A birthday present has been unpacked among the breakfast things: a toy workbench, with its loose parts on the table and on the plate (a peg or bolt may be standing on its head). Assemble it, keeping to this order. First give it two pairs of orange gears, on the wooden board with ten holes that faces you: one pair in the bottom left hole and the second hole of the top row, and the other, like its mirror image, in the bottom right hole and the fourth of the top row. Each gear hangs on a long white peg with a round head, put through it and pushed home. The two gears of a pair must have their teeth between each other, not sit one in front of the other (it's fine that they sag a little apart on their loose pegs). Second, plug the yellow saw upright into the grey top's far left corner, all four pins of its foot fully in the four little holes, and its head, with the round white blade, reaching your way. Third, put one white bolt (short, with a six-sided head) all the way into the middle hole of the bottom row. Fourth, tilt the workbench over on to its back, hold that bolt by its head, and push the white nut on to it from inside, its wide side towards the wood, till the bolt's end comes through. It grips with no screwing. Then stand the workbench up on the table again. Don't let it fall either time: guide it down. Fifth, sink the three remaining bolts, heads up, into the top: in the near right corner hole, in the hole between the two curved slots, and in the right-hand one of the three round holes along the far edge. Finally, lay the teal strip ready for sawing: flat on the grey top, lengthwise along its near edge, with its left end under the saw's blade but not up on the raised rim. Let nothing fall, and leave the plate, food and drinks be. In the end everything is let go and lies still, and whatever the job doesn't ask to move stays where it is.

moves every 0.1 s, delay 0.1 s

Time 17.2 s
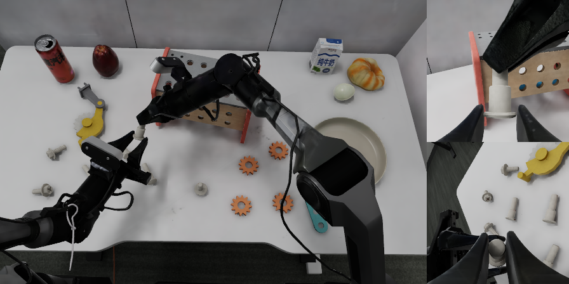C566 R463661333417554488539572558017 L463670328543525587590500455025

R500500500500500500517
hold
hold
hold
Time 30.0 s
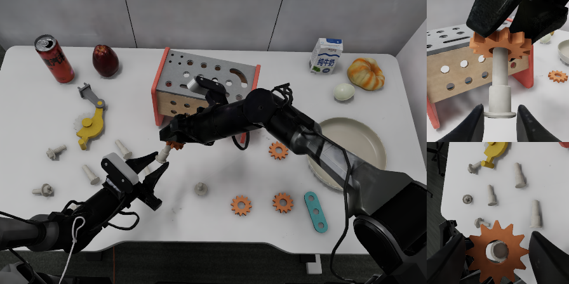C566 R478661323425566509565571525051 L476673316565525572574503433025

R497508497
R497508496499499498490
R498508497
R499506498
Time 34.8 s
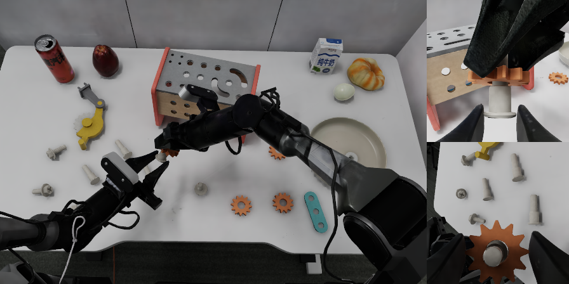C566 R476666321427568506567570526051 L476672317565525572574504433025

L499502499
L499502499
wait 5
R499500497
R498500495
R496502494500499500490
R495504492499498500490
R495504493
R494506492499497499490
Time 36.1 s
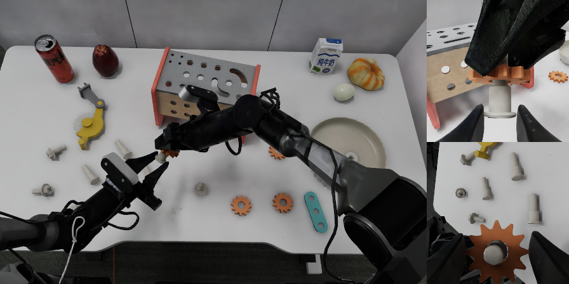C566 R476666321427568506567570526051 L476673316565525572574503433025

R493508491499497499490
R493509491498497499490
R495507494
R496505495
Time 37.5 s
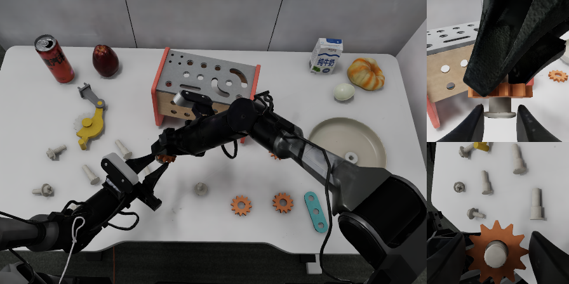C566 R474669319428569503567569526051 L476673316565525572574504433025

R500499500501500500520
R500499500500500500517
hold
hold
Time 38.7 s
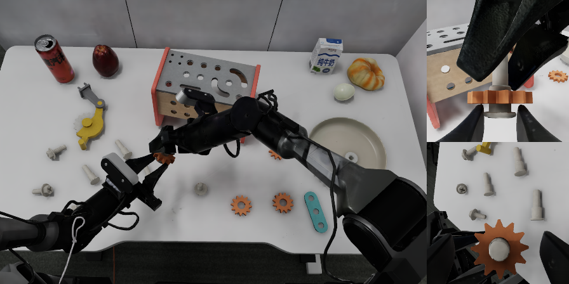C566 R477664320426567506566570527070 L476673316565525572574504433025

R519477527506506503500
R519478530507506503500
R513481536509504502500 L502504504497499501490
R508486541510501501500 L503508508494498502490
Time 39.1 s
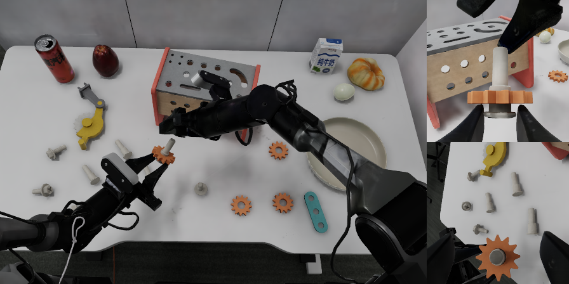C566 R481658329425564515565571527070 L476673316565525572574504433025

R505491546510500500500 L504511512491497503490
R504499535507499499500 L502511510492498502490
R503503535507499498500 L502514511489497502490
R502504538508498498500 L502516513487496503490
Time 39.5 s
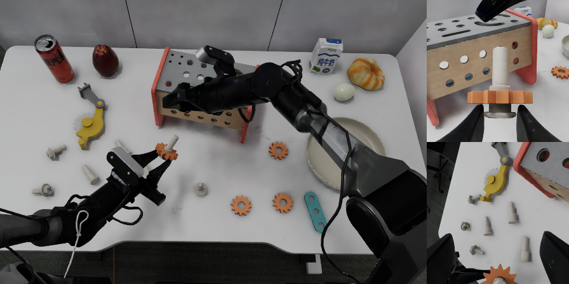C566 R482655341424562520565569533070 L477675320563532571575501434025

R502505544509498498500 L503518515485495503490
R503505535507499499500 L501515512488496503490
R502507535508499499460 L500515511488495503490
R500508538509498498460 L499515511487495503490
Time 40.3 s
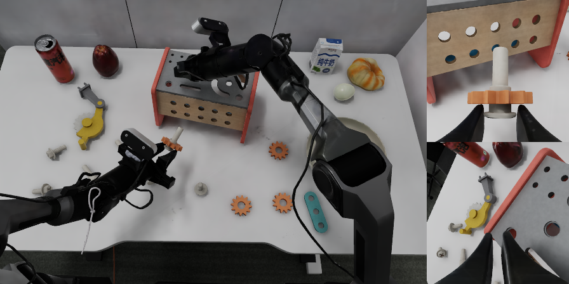C566 R480660364424560527564561547000 L479683327554552566580492441025

R499516538511497498500 L497513510485493503490
R501523530507498497500 L495514511482491504490
R502528521503499497500 L495514510479490505490
R503526512500500497500 L493513509477489505490
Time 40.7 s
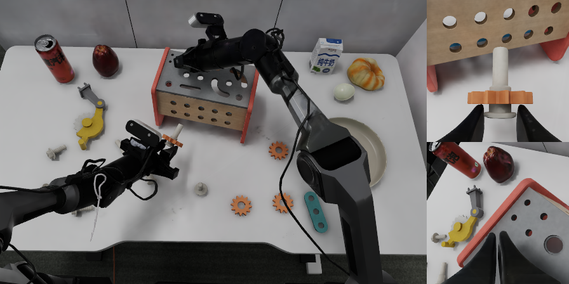C566 R479667374424559529564556553000 L478686331546565560585487449025

R504522507499500497500 L491511506476488505490
R505519505498500498500 L490509503477488505490
R505518504498500498500 L489507501477488505490
R505518503498501498500 L490504499479489505490
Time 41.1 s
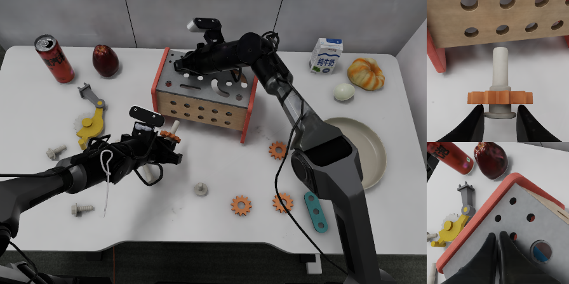C566 R479671375425560528564556553000 L476689334535580548591483463025

R506517503498501498500 L490502499480489504490
R506517503498501497500 L494502502486491503490
R506517503498501497500 L497503504491494502490
R506517503498501498500 L499503505495496501490
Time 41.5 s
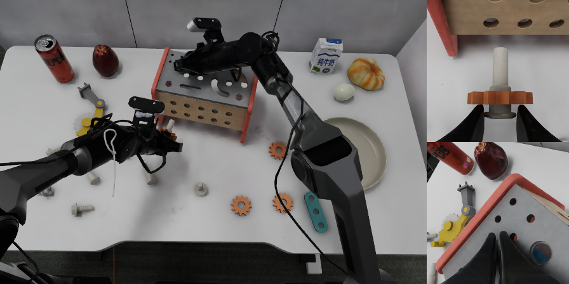C566 R478671375425560528564556553000 L475689335528588539595481474025

R506517503498501498500 L499502506497497500490
R505516502498501498500 L499501507498498500490
R505516502498501498500 L500501508
R505515502498501498500 L500501505
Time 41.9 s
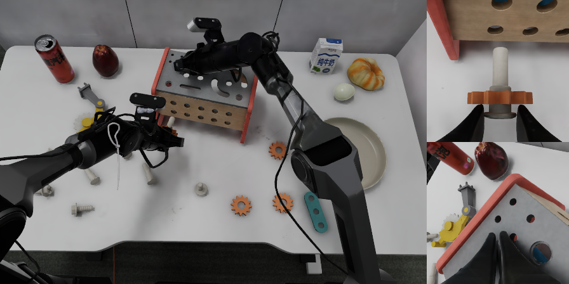C566 R479671375424559528563556553000 L475689338527588539595481476025

R505515502498501498500 L499501501497498500490
R505515502498501497500 L499501499497498500490
R505515502498501497500 L499501498
R505514502498501498500
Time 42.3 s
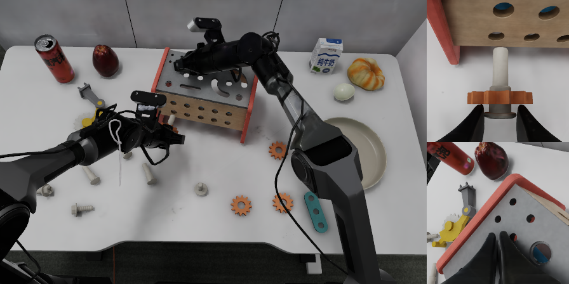C566 R479671375424559528563556553000 L475690339527588539595481476025

R505514502498501498500
R505515502498501497500
R505515502498501497500
R505514502498501498500
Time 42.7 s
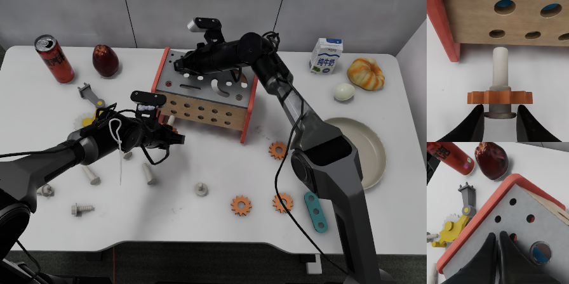C566 R479671375424559528563556553000 L475690338526589537596481477025

R505514502498501498500
R505515502498501497500
R505515502498501497500 L499500501
R505515502498501498500 L498500503
R505515502498501498500 L499500505
R505515502498501497500 L501500507501500500490
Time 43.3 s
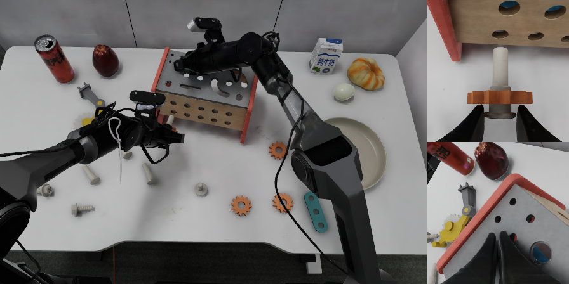C566 R479671375424559528563556553000 L474690339526589537596480479025

R505515502498501497500 L501500506
R505515502498501498500 L501500507
R505514502 L501500508
R505515502498501497500 L501500507501500501490
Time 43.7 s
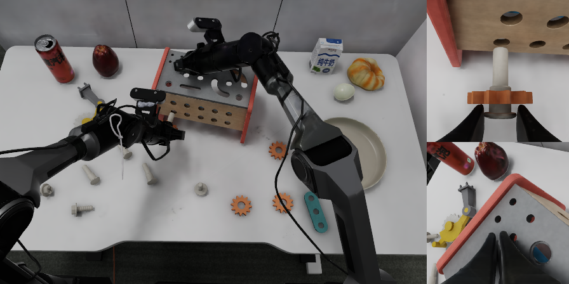C566 R479671375424559528563556553000 L475690341526589538596480479025

R505515502498500497500 L502501507
R505515502498501498500 L502502507
R505515502498501497500 L501501506501500500490
R504514501498500497500 L502501508
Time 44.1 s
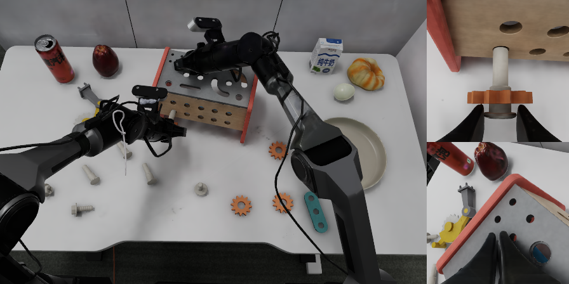C566 R479671375424559528564556553000 L476691343526589537596480480025

R504514501498500498500 L501501509
R504514501498500497500 L501501509
R504514500498500497500 L501501509
R504514500498500497500 L501501510502500500490
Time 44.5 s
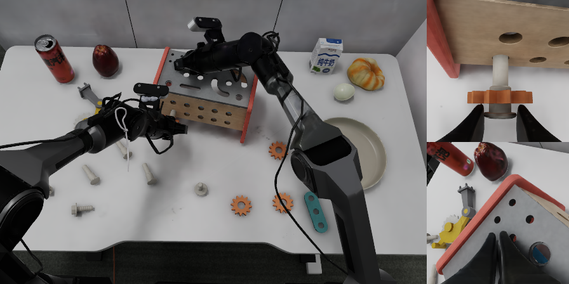C566 R479671375424559528564556553000 L476691345526589538596480480025

R504514500498500498500 L501501508
R504514500498500497500 L501501509
R505514500498500497500 L501501509
R504514500498500498500 L501501508502500500490
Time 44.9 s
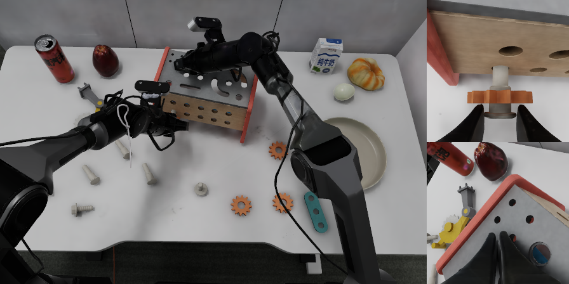C566 R479671375424559528564556553000 L477691347526589538596480481025

R504514500498500497500 L501501508
R504514500498500497500 L501501509
R504514500498500497500 L501501508
R504514500498500498500 L501501505
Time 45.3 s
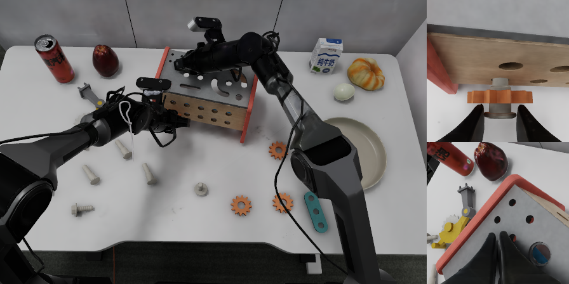C566 R479671375424559528564556553000 L477692350526588539596480481025

R504514500498500498500 L500501503
R504514500498500497500
R504514500498500497500
R504514500498500497500
R504514500498500497500
R504514500498500498500
R505514500498500497500
R504514500498500497500 L500500501501500500514
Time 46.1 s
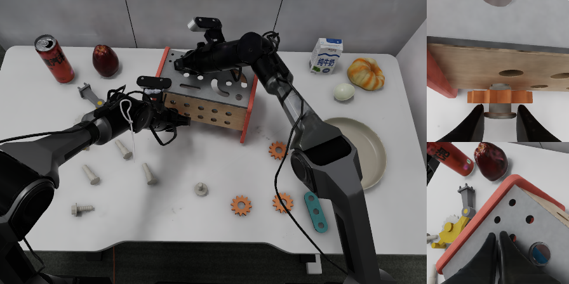C566 R479671375424559528564556553000 L478692350526588539596480481025

R504514500498500497500 L500500501501500500509
R504514500498500497500 L500500500501500500507
R504514500498500498500
R504514500498500498500
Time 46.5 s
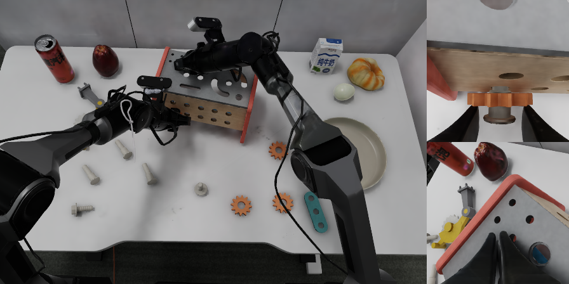C566 R479671375424559528564556553000 L478692351526588540596480480033

R504514500498500497500
R504514500498500497500
R504514500498500497500
R504514500498500497500 L500499501
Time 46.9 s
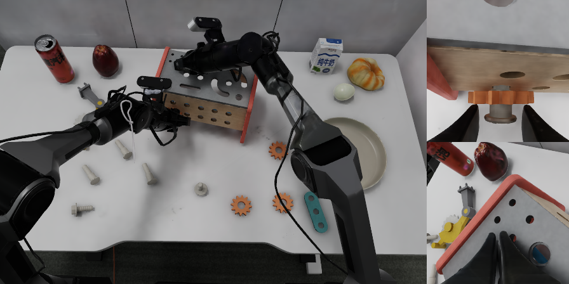C566 R479671375424559528563556553000 L477692350526588540596481480033

R504514500498500497500 L501499504
R504514500498500497500 L501499505
R504514500498500497500 L502499506
R504514500498500497500 L502499506
R504514500498500497500 L501500505
R502504499500500498500 L500500501
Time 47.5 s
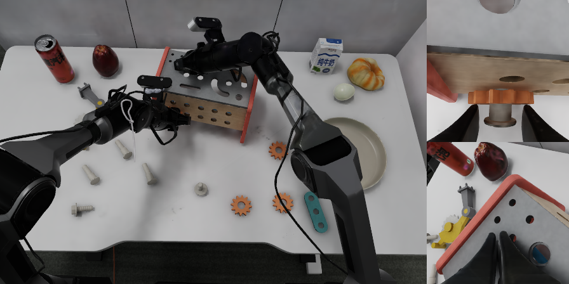C566 R479671375424559528563556553000 L478692351526588540596480481033

R499494499502499499500 L500499498
R499481496504500500500 L498495491
R498467493506501500500 L496492484
R499464479507503497500 L496491477499499500500
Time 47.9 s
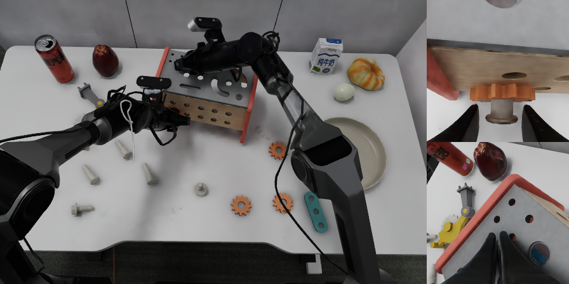C566 R480671375426560528565555553000 L476692349526588540596480481033

R499461468508505496500 L497492474498498499500
R496457461509505496500 L499493472497497499500
R497459459511505496500 L500499471495494499500
R502464459512504496500 L500504471494491500500
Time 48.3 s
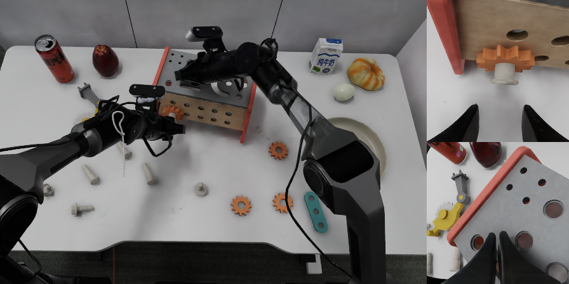C566 R481668363434567533572546552000 L475689342525588539597479485033

R506470459512504495500 L500509469492489500500
R503472473511503498500 L499507477493492501500
R505477475511502498540 L498506478494491501500
R508482473513501498540 L497506477494490502500
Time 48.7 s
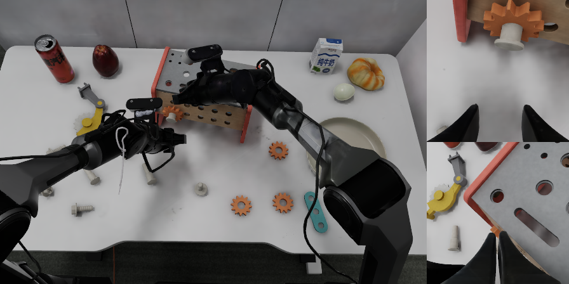C566 R484667351441571539578535552011 L474691335521591536598478497033

R512486467514500496540 L496508473493487502500
R506482476512500499540 L497506479495491502500
R506485479513498499527 L495506480496490502511
R509490478514497498511 L494505479496489502511
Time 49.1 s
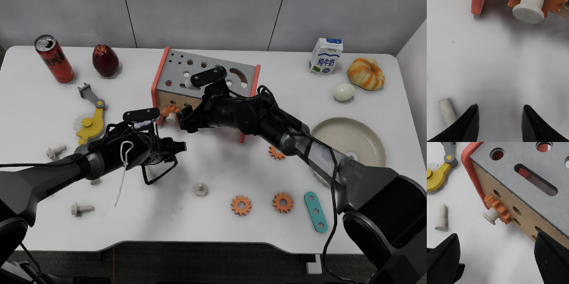C566 R489671342447573544580524555071 L473693328516593534597480510038

R513496474515496496500 L492506476495486502506
R507490482513497499500 L493505481496490502500
R506491484512496500500 L492505482497490503500
R508494483512494500500 L491504481498489503500
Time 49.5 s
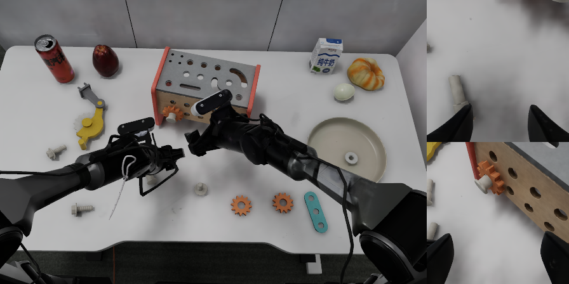C566 R494677334452573549579511561071 L471695323511594533595481523044

R512500478513493498500 L489505478498486503500
R506494484511494500500 L491503484498490503500
R506494484509494501500 L491503486499491503500
R508496483509493502500 L491502487500491503500
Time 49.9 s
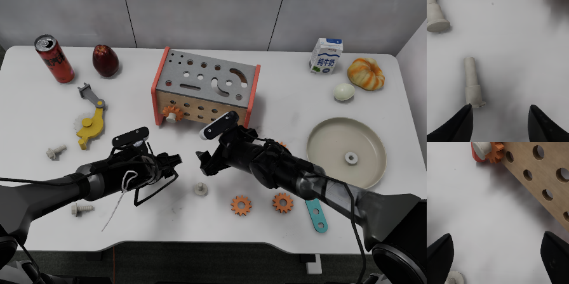C566 R501684326454574550575502566071 L469696318506594533592482534044

R513501478509492501500 L490502485500489503500
R507495485508494502500 L491502489500492503500
R507493485507494503500 L494501493500496503500
R509494483506494504500 L495500496
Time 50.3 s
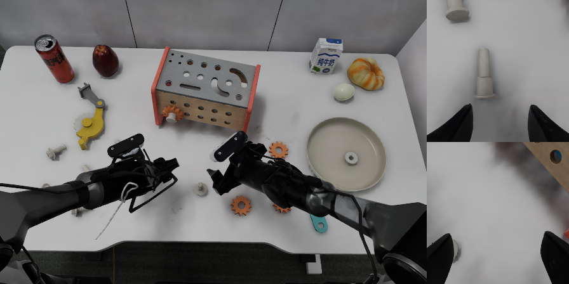C566 R507690319454574549570496572071 L467697315502594535588482543044

R513499477505494503500 L496500497
R507495484504495504500 L496500497
R508494485504496504500 L496500496
R509493484503496505500 L497500497
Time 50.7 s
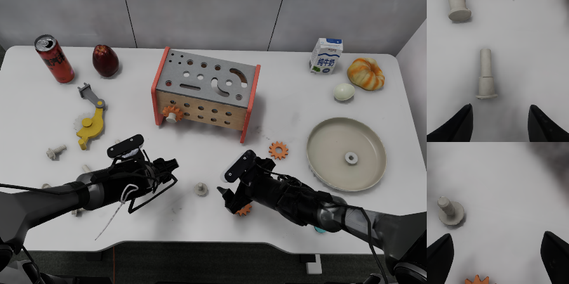C566 R512695310453575546564494576071 L467697315501594535589483543044

R512495481503496505500 L498500498
R509494484503497505500
R505492487503498505500
R502490491503498506500
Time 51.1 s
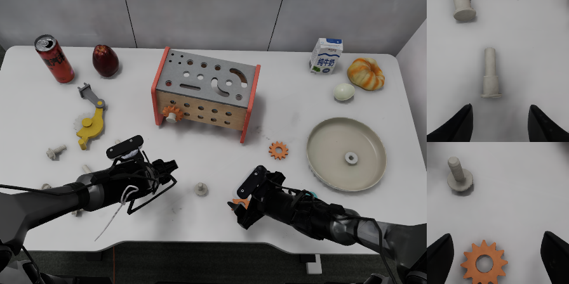C566 R518698302452577542562495579071 L466697315500594534589484543044

R501489494503499506500
R499488496503499506500
R498487498504500505500
R497487499504500505500
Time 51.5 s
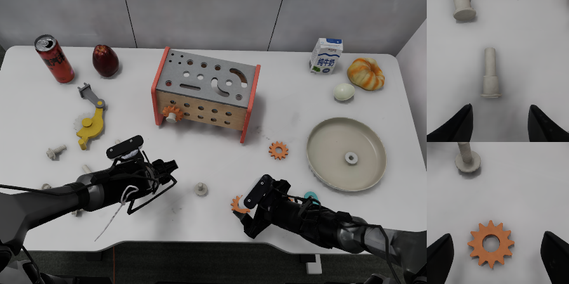C566 R521700298451577541560496580071 L466697315500594534589484543044

R497487499504500505500
R496487499503500506500
R496487500503500506500
R495487502503500506500
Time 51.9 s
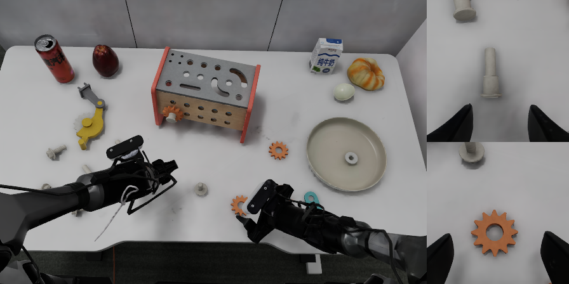C566 R522701296450577540559496581071 L466697315500594534589484543044

R493486504504500505500
R492485506504501505500
R492485506504501505500
R492485506504501505500
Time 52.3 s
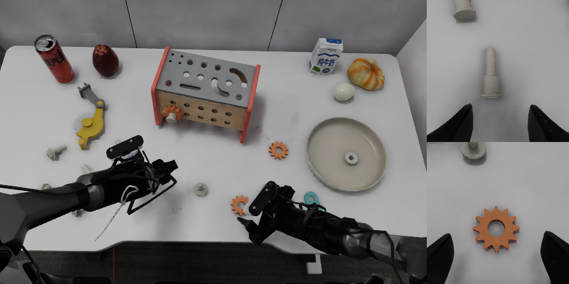C566 R523701295450577540559497581071 L466697315500594534589484543044

R492486506504501505500
R493488505503500504500
R494491504502500504500
R496494503
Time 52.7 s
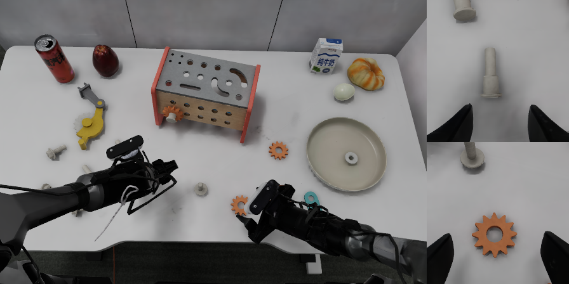C566 R522698296448575542560496580071 L466697315500594534589484543044

R497497502
R499498501
R499499501
hold
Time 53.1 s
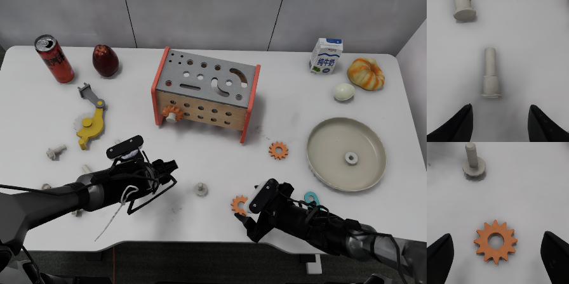C566 R521697297447573543560497580071 L466697315500594534589484543044

hold
hold
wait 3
R498512502497500497500 L499511501497499502500
R496521503495500495500 L498520501495499505500
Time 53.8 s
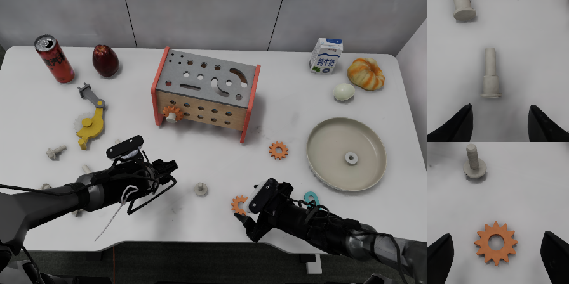C566 R520697297447573542560497580071 L466697314500594534589484543044

R495526504494500494500 L497526502493499506500
R496524503495500494500 L498523504494498505500
R496519502496499496500 L499519504495498504500
R497516501496499497500 L500515504496498503500
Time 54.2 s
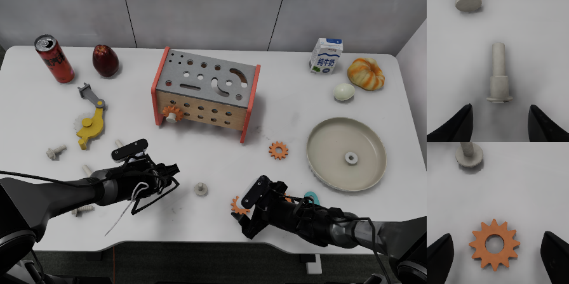C566 R519704299451579538560498580071 L465705314493596528590493544044

R497513500497499497500 L500513504497498502500
R498510499497499498500 L500509504498498501500
R498509499498500498500 L500509504498498501500
R499510499497500498500 L500509504498498501500
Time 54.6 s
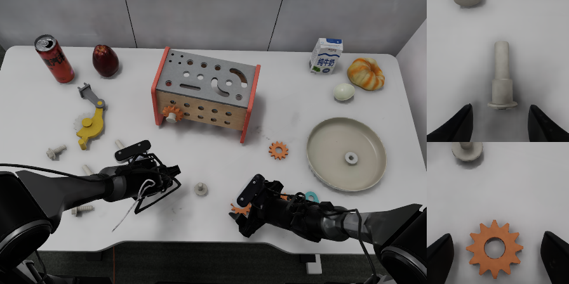C566 R518707299452580535559499581071 L465708314491596526590497544044

R498512499497500498500 L500510504498499501500
R499511500497500498500 L500509504498499501500
R499508499 L501506504
R500505499 L502503505
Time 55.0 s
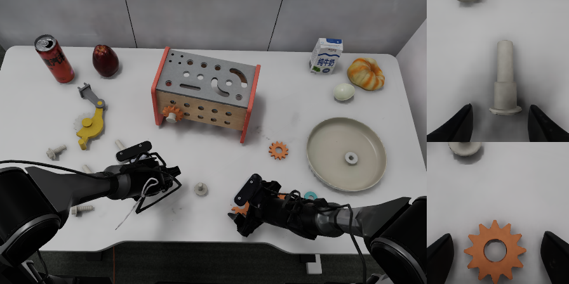C566 R518709300453582534559500581071 L464710314488596524590500545044

R500504498 L502502504
R501504498 L502502504
R500503498 L501502503
R501503498 L501502503
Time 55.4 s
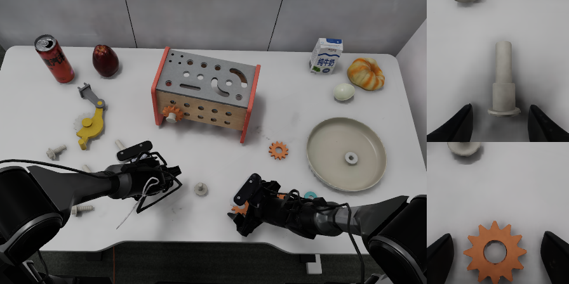C566 R518710300454582534559500581071 L464711315489596524590500545044

R500502498 L501502503
R500502499 L501501502
hold
hold
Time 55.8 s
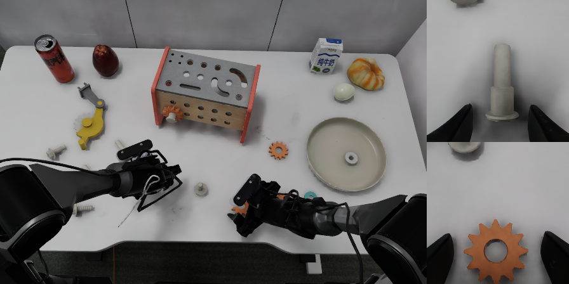C566 R518710299454582533559501581071 L464711315488596524589500545044

hold
R500500500500500500460 L501500500500500500460
R500500500500500500460 L501500500500500500460
R500500500500500500460 L501500500500500500470
